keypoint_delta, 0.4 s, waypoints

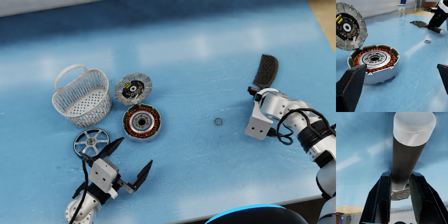R 245 722 356, 13 87 48, -94 -5 34, 19. L -76 672 198, 61 8 78, 79 1 -62, 82. Camera 734, 0 91 41, 100 0 0

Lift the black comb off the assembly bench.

R502499502483497507517499495 L500500500
